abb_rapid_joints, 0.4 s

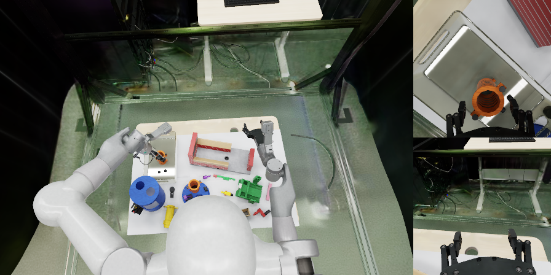R joints -1 10 0 -103 9 27 6, 565 -222 224, 95 13 -27, 14 -99 1, 70. L joints -86 44 114 -77 -72 45 -20, 497 238 107, 18 -19 -97, -73 -69 0, 69. Camera 30 4 1229, 43 -1 -90, -6 -100 -2
T_ROB_R: MoveAbsJ [-1.2,9.5,0.4,-103.1,8.7,27.1,6.3], vmax, fine, tool0;
T_ROB_R: g_MoveTo 70.4;
T_ROB_L: MoveAbsJ [-85.7,44.0,114.2,-76.5,-71.8,44.8,-19.8], vmax, fine, tool0;
T_ROB_L: g_MoveTo 68.8;

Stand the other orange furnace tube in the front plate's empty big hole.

T_ROB_L: MoveAbsJ [-83.6,42.2,114.4,-74.1,-71.9,43.3,-19.6], vmax, fine, tool0;
